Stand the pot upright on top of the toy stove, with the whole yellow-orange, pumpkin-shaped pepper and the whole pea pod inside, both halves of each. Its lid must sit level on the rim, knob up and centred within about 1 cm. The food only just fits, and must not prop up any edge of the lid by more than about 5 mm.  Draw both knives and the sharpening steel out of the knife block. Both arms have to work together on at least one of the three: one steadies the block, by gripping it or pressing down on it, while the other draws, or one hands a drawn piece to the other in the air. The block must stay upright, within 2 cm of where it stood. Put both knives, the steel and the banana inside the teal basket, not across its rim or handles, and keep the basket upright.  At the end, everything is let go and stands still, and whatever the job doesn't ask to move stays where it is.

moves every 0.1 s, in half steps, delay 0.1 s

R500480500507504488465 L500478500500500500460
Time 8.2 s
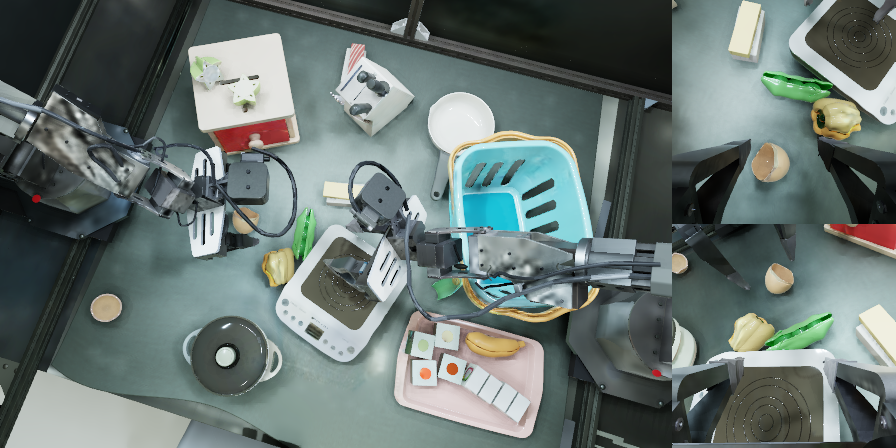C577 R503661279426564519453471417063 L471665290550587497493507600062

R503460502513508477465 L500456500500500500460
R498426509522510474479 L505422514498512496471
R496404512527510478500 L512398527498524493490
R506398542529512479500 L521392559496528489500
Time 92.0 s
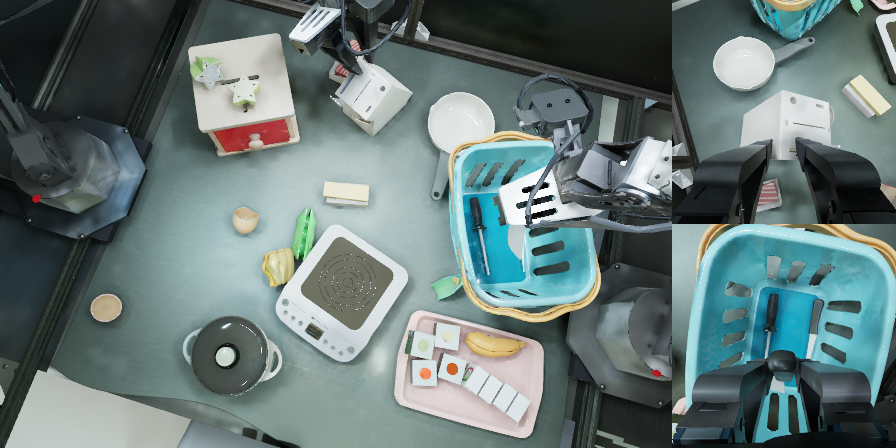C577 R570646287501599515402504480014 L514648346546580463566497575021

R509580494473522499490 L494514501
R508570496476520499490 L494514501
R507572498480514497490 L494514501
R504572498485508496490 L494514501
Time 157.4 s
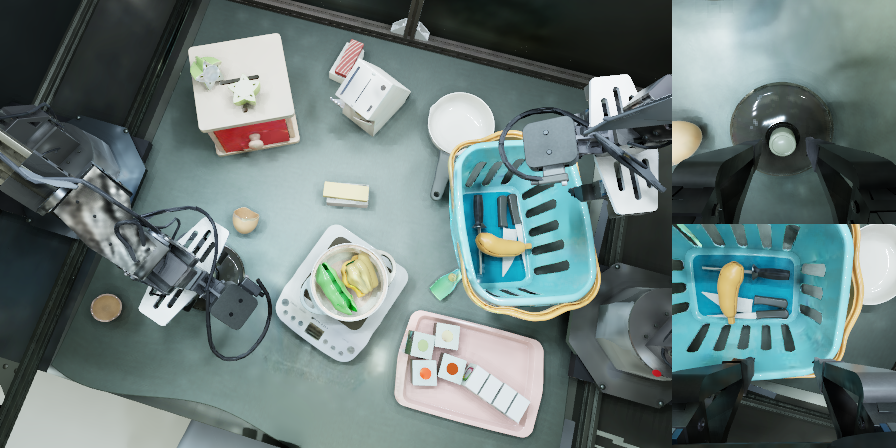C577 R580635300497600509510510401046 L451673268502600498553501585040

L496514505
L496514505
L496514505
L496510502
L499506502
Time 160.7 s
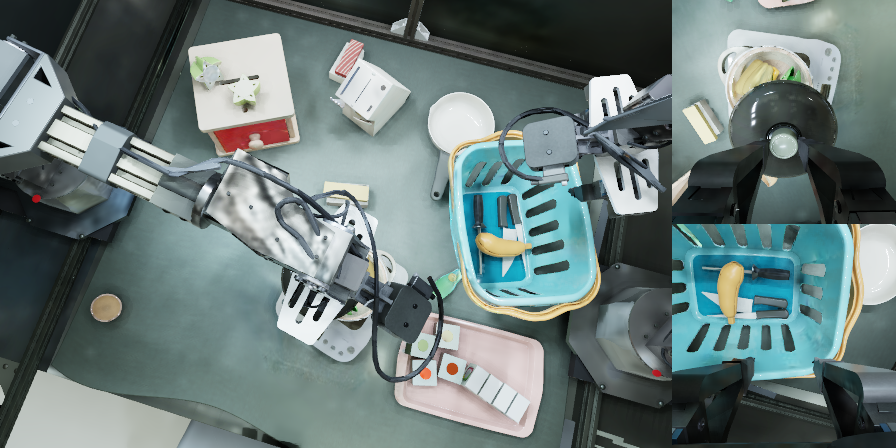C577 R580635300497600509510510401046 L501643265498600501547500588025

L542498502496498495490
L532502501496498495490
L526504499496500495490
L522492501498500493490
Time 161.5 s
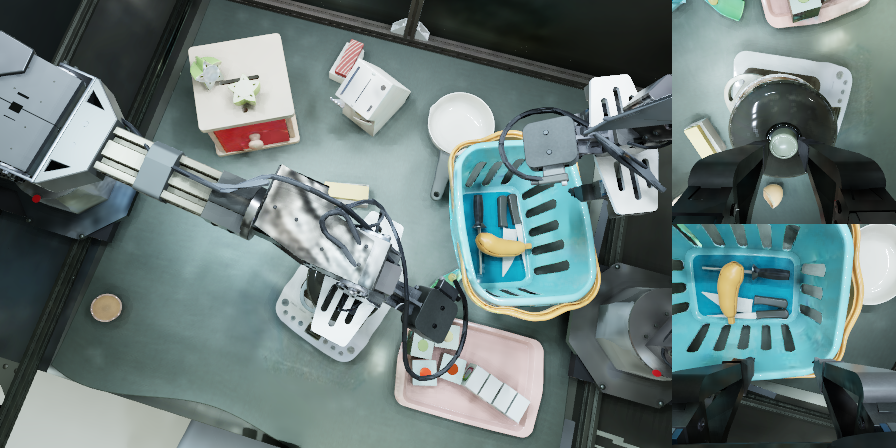C577 R580635300497600509510510401046 L506649264499600500546500589025

L506498505
L506498505
L504496505
L506492505
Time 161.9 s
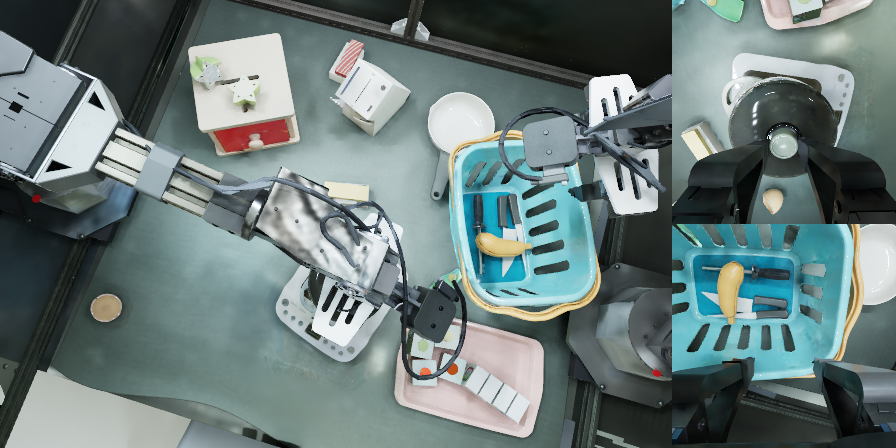C577 R580635300497600509510510401046 L507651264500600500546500589025

L505486506
L506486505
L506486505
L506486505
L505486504
L503486502
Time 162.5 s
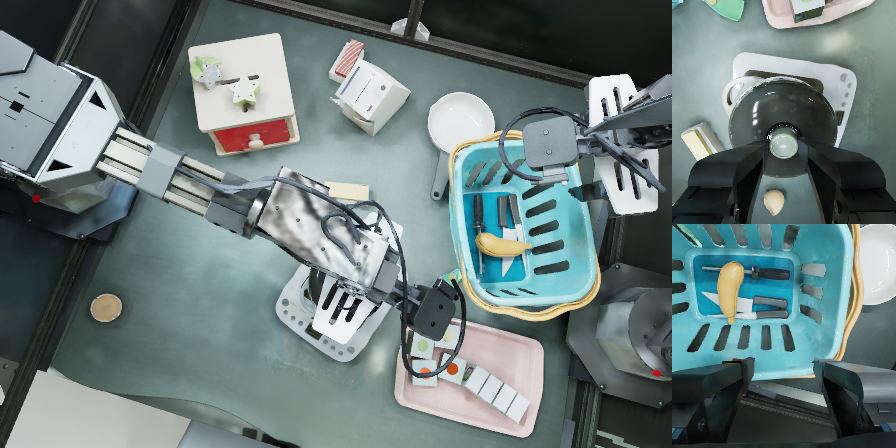C577 R580635300497600509510510401046 L507651265499600500546500589025

L503488500
L503488500
L503488500
L501490498
L501492498
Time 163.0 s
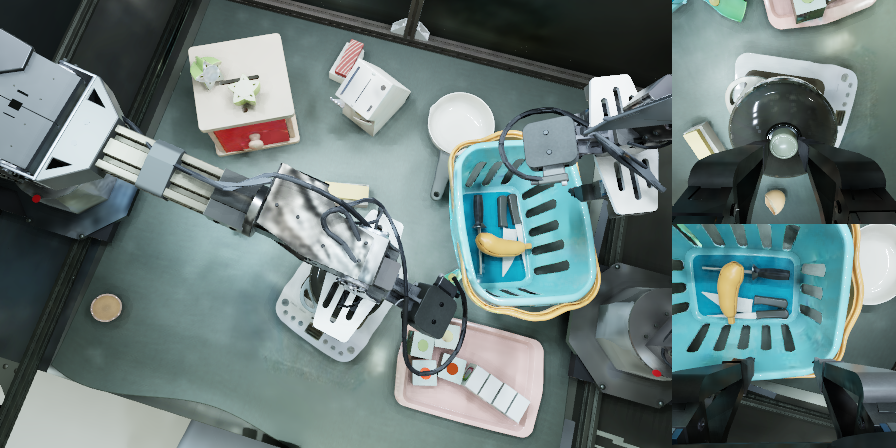C577 R580635300497600509510510401046 L507650265500600500546500589025

L501494498
hold
L501496498
hold
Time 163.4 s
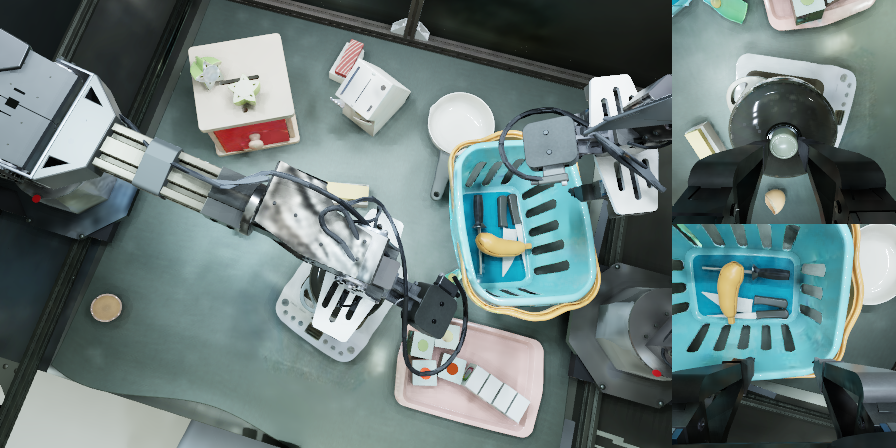C577 R580635300497600509510510401046 L507650265501600499546500589025

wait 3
L500506500
L500508500
L500514500
L498516499
L496518502
L493522502
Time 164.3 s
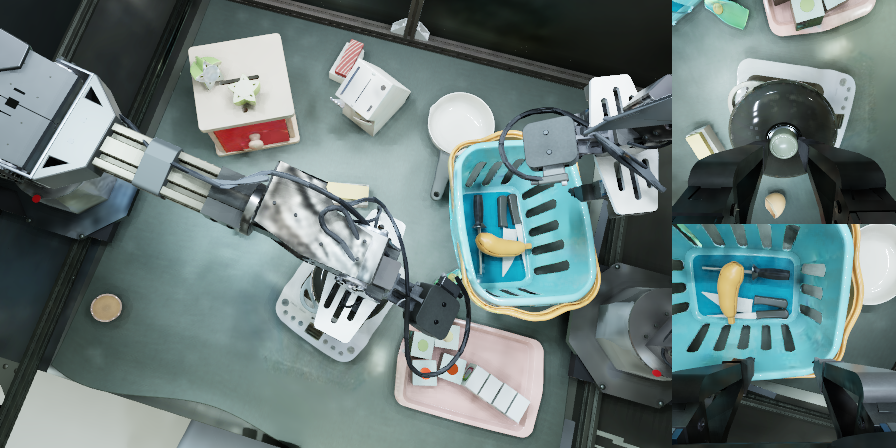C577 R580635300497600509510510401046 L508650264503600499546500589025

L492520504
L493516502
L492516504
L493516502
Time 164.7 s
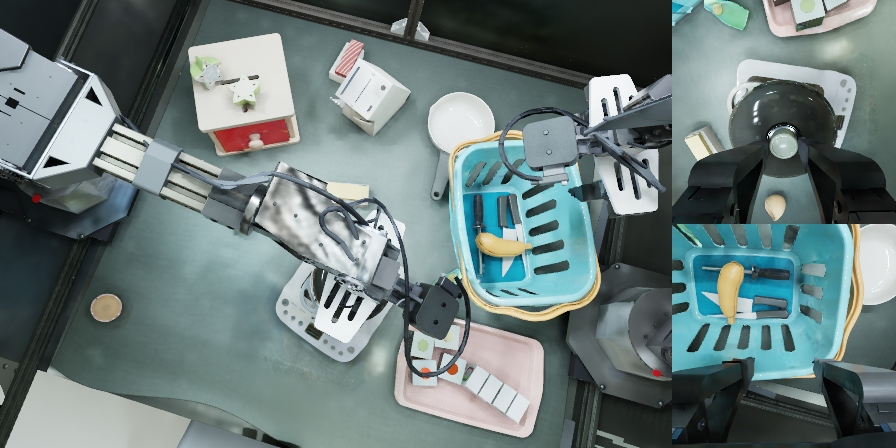C577 R580635300497600509510510401046 L508651264503600499546500589025

L492516501
L494512501
L496510502
L497508500
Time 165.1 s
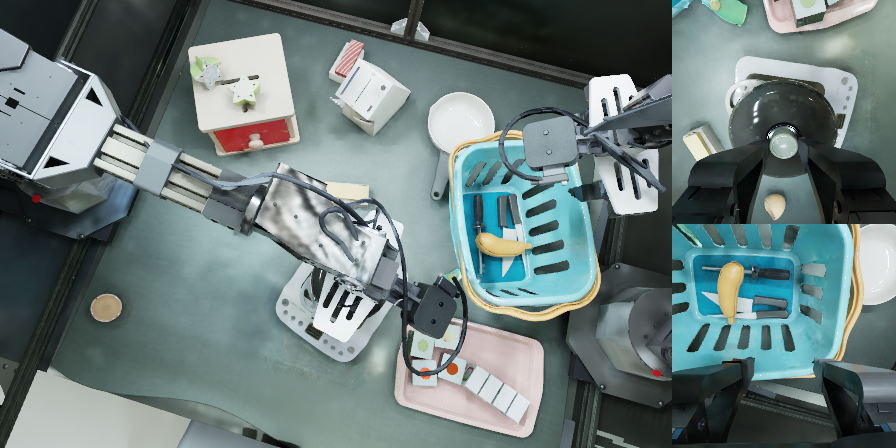C577 R580635300497600509510510401046 L507652265502600499546500589025

L499506502
L500506500
hold
hold
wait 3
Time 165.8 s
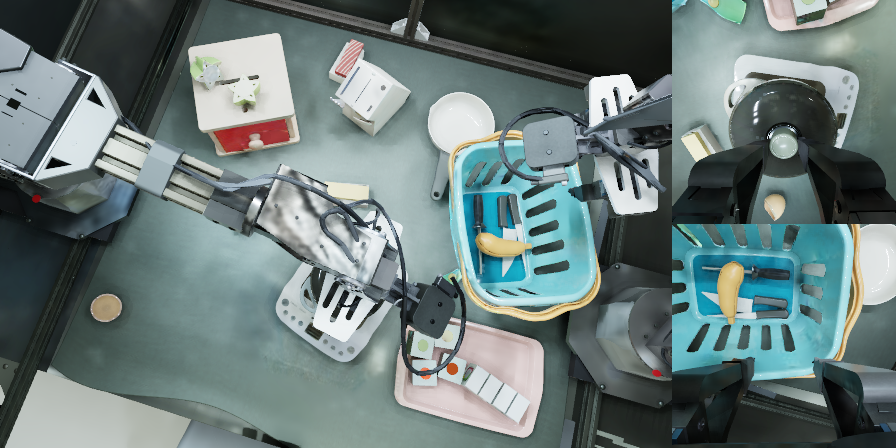C577 R580635300497600509510510401046 L507652265501600499546500589025

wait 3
L500498500500500500519
L502498501500500500519
L500500500500500500516
hold
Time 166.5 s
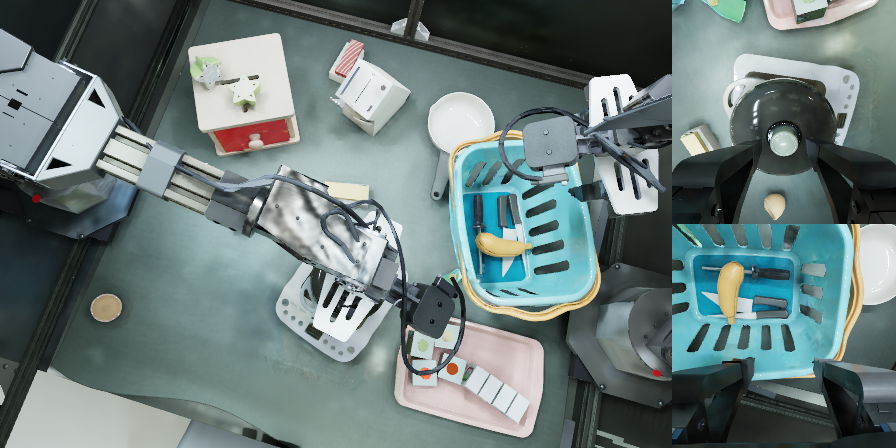C577 R580635300497600509510510401046 L507652265501600499546500589043

hold
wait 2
L501478498
L500458500
L497436518
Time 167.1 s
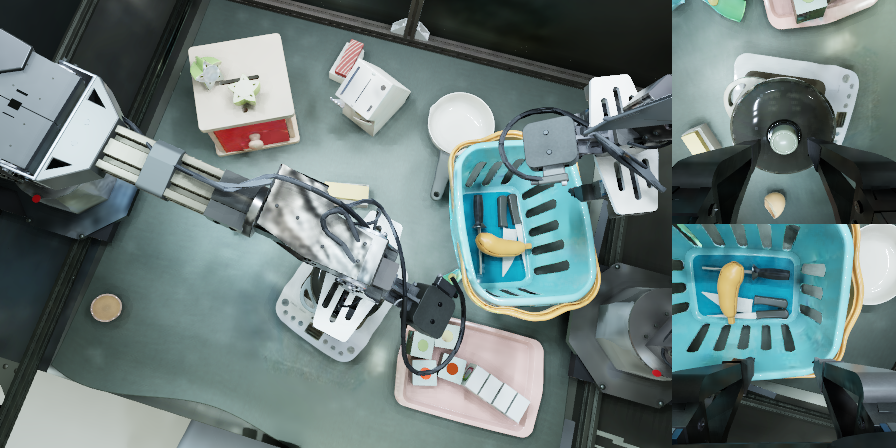C577 R580635300497600509510510401046 L507650265500600500546500589043

L493422535
L491422551
L490432556499496494500
L488450552
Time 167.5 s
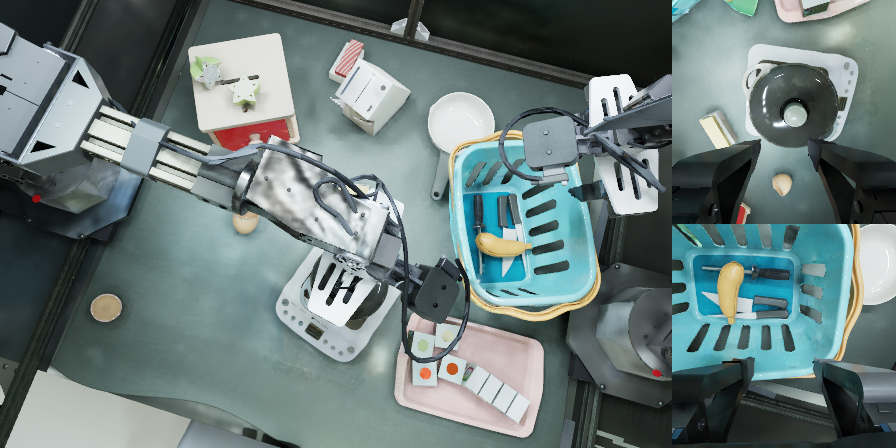C577 R580635300497600509510510401046 L506641272500600500546500589043

L484464541
L487476527
L489478524
L489482524
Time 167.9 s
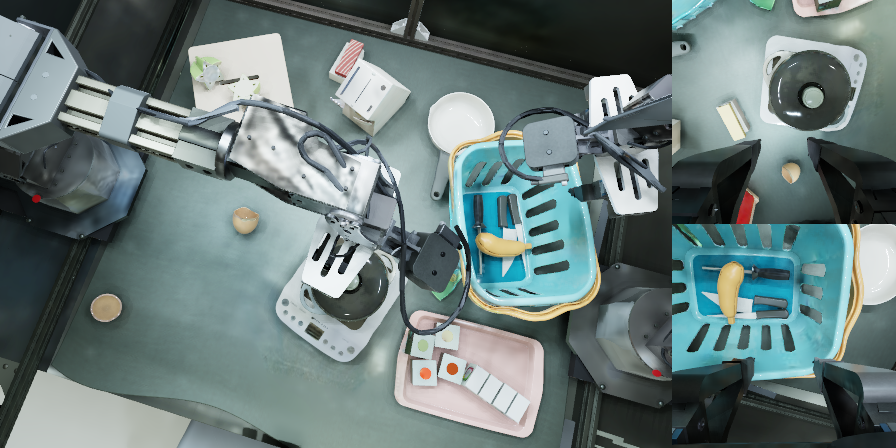C577 R580635300497600509510510401046 L505637277500600500545500589043

L489482524
L490484523
L491484521
L490484520
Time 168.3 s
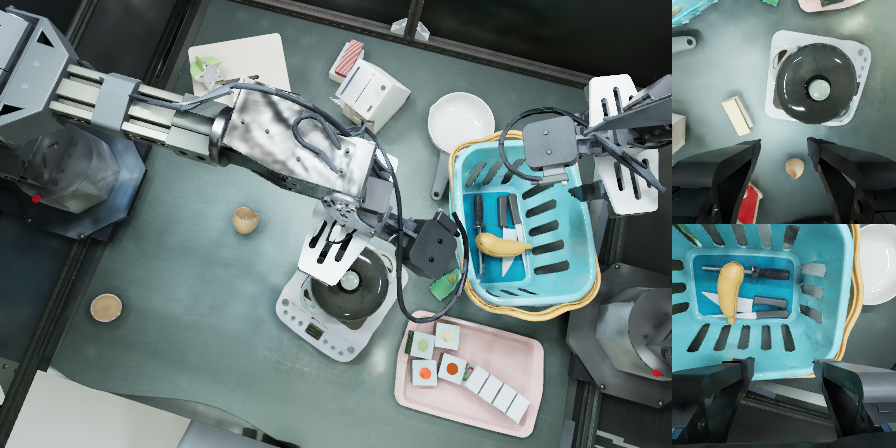C577 R580635300497600509510510401046 L504636280501600500545500589043

L490484520
L491486518
L492490511
L494490508
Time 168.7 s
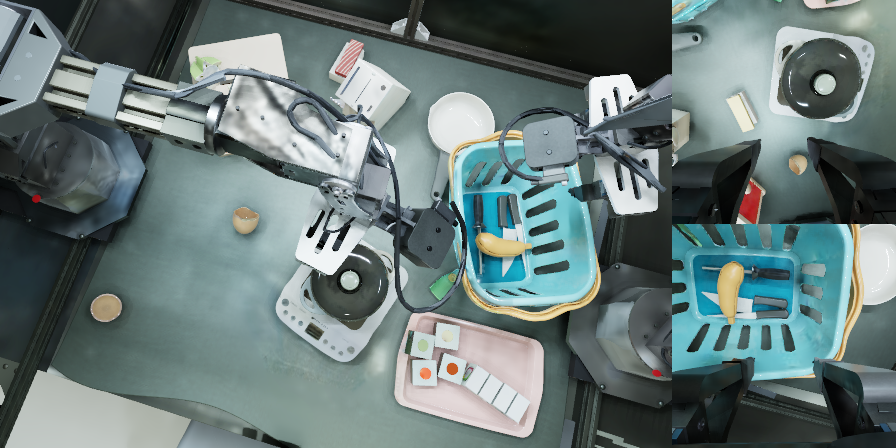C577 R580635300497600509510510401046 L503635282501600500545500589043

L495490504
L495490506
L495492504
L495494504
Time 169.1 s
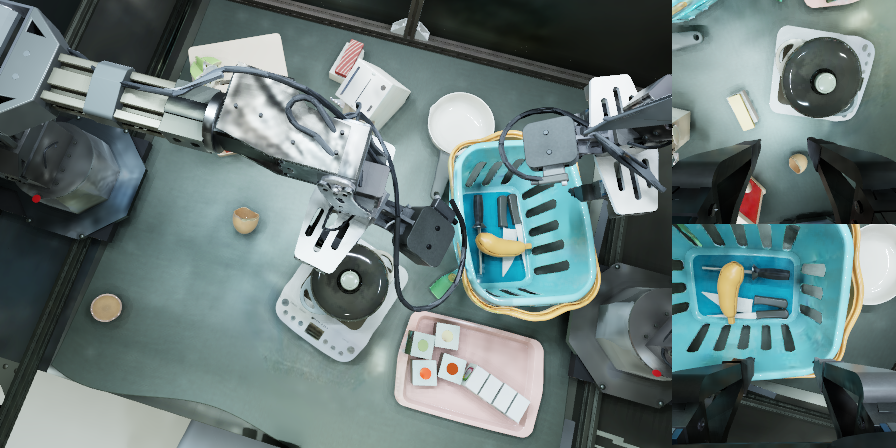C577 R580635300497600509510510401046 L503634282501600500545500589043

L495496504
hold
hold
hold
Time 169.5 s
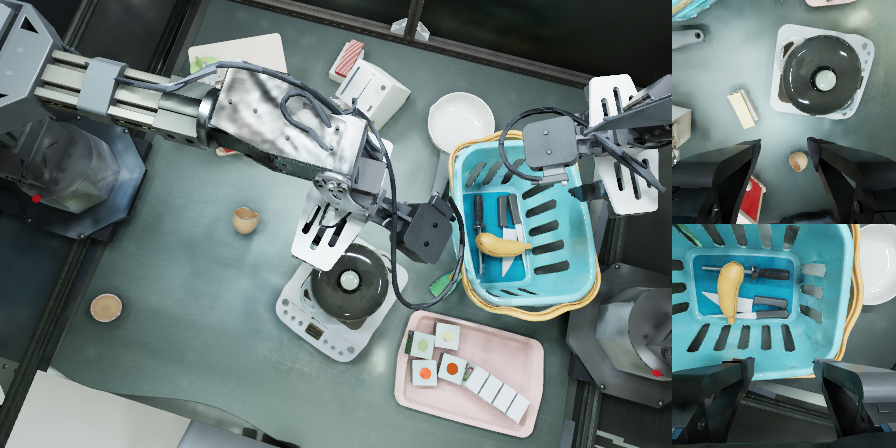C577 R580635300497600509510510401046 L502634282501600500545500589043

hold
hold
hold
hold
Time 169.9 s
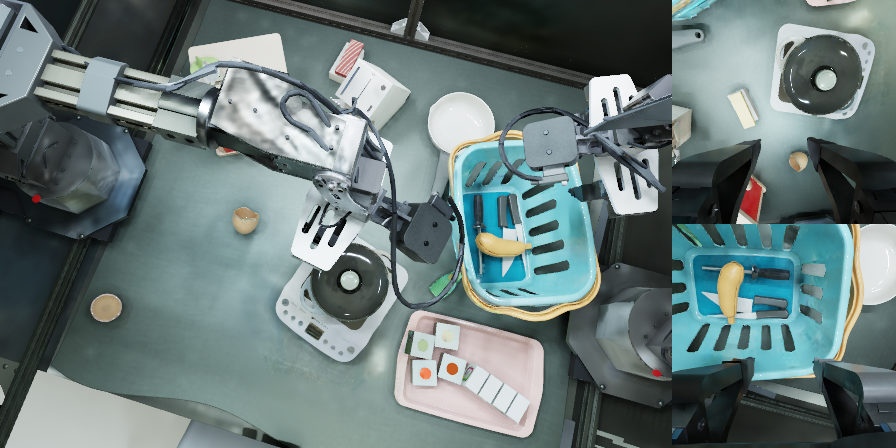C577 R580635300497600509510510401046 L502634282501600500545500589043

hold
hold
hold
hold
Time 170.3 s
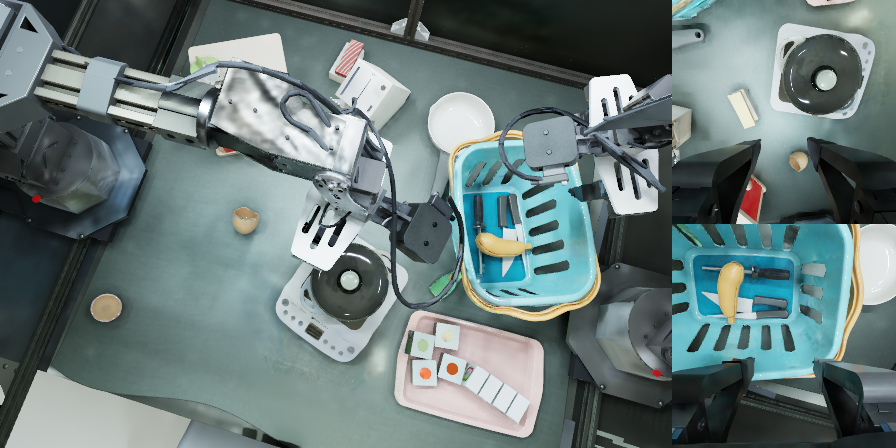C577 R580635300497600509510510401046 L502634282501600500545500589043

hold
hold
hold
hold
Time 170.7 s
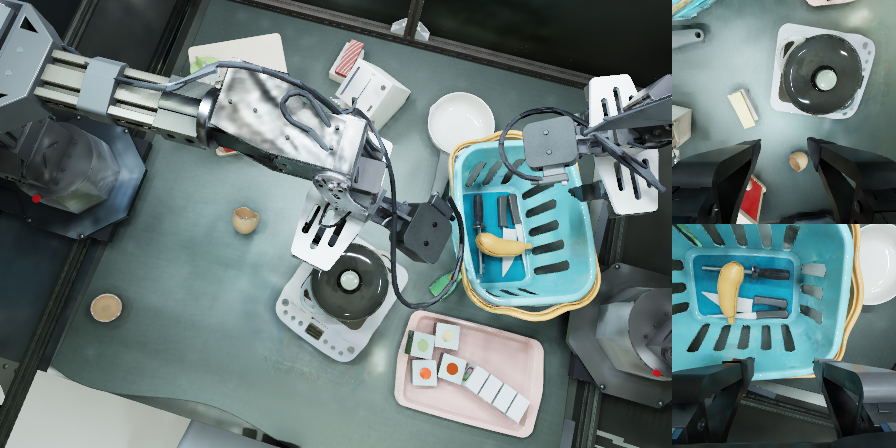C577 R580635300497600509510510401046 L502634282501600500545500589043

done
